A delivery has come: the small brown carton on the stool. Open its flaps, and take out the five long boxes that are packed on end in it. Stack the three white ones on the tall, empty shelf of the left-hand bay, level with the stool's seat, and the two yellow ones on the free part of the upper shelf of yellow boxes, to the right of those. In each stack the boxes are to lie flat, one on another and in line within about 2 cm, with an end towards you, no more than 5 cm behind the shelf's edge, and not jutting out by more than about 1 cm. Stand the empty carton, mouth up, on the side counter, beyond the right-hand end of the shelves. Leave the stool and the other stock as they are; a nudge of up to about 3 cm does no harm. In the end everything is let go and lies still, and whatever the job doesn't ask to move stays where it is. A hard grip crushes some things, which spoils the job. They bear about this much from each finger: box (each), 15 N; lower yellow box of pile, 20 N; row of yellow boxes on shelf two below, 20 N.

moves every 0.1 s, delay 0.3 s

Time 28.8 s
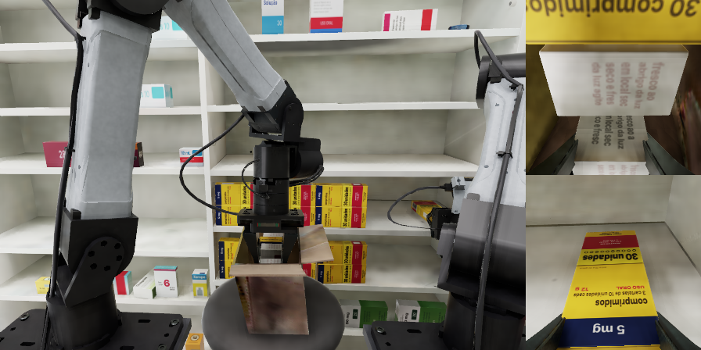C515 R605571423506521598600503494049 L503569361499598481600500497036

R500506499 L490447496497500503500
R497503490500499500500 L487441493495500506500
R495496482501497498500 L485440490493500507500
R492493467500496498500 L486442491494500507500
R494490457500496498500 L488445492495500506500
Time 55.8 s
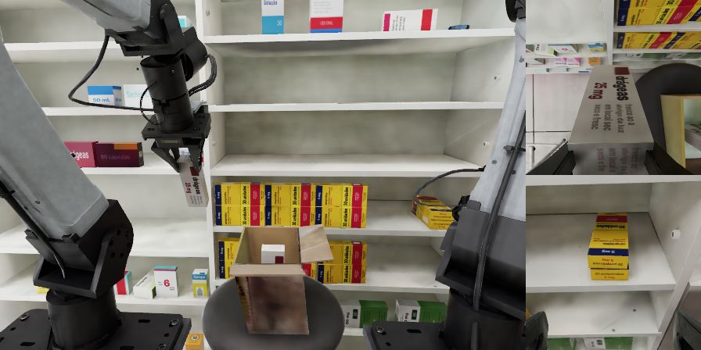C515 R604556392505531595600502494078 L463533389504587548600499495036

L447504532540512506500
L446501530540511508500
L449497528539511509500
L451492526538510511500
L454487526536509513500
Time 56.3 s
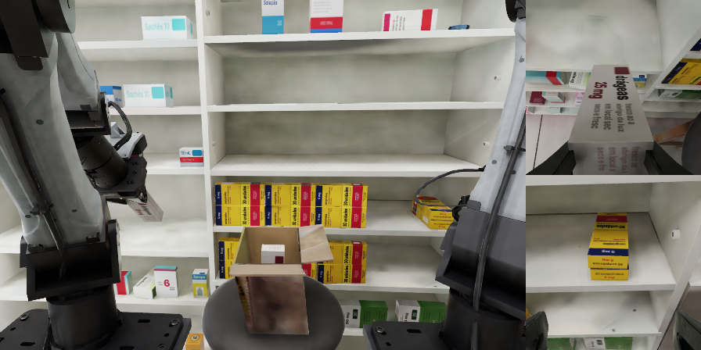C515 R604556392505531595600502494078 L436549391505569572600495498036

L453484525535508515500
L451487523532507513500
L450492520529505512500
L458489519524504511500
L470487516518504510500
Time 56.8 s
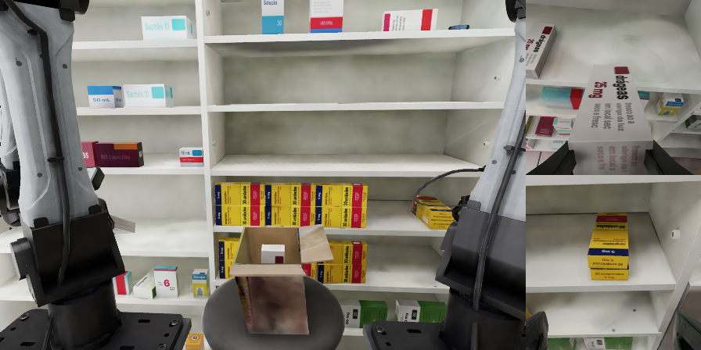C515 R604556392505531595600502494078 L417563394506549587600490499036

L484481512514504509500
L491481509510504507500
L494484506508503506500
L495486505506503505500
L495487505506502505500
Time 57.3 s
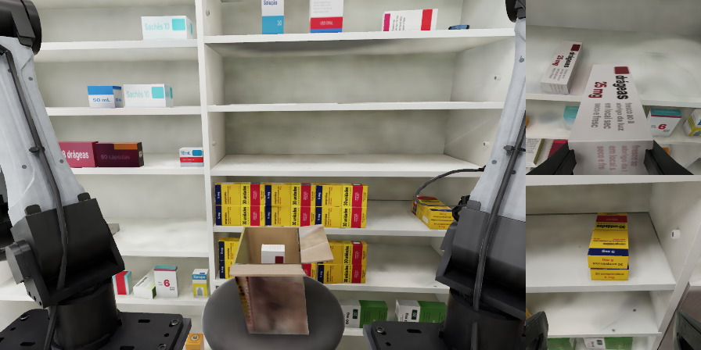C515 R604556392505531595600502494078 L406568397505535593600493497036

L495488505505502505500
L495490504504502504500
L496494502503501503500
L498496501
hold
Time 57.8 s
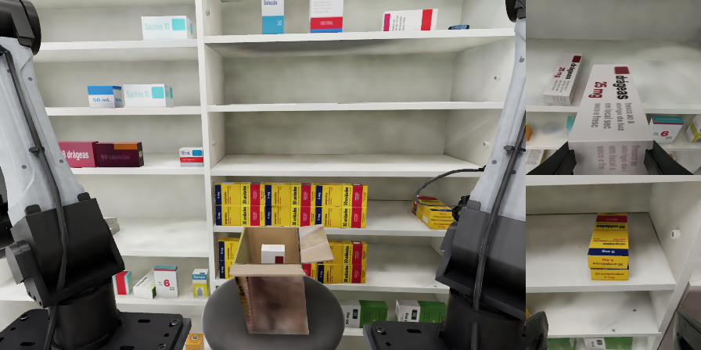C515 R604556392505531595600502494078 L405565398506532595600496495036

hold
L501502500
L501502500
L501502500
L501502500
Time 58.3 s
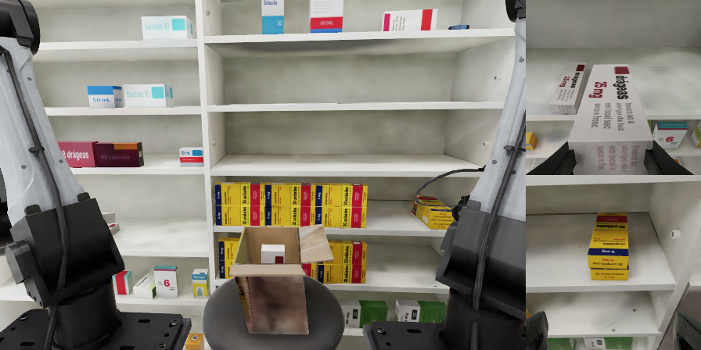C515 R604556392505531595600502494078 L404563399506529595600498495036

L501502500
L501502499
L501502499
hold
L499503505
L496505511
L488509524500501499500
L480510535
L474514546500502499500
L473519550500502498500
L473521551499502497500
L474523549498501497500
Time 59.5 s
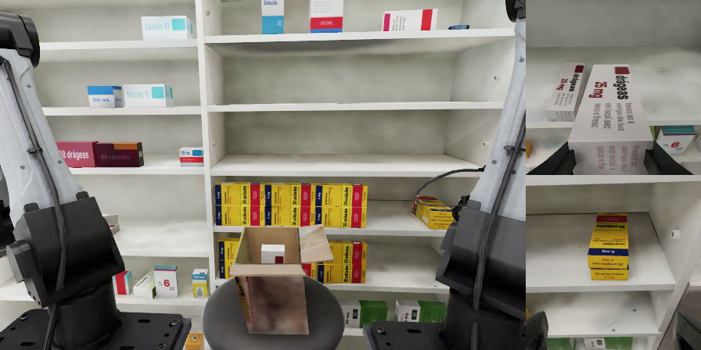C515 R604556392505531595600502494078 L401567406509529595600497492036

L477518542498500497500
L478515538
L482510528499499499500
L485506521500499500500
L491504511
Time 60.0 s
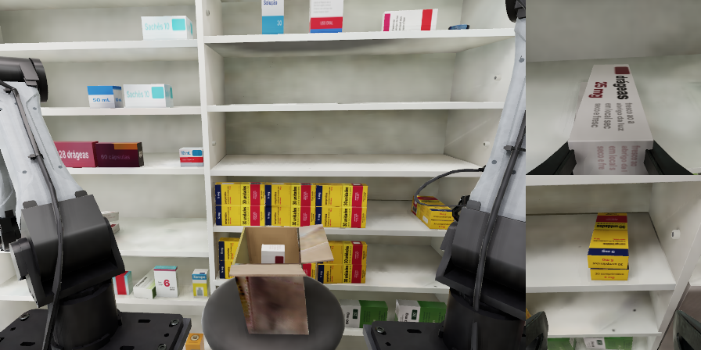C515 R604556392505531595600502494078 L390573426513526596599498487036

L496503506
L499503503
L499503503
L499503503
L499503503
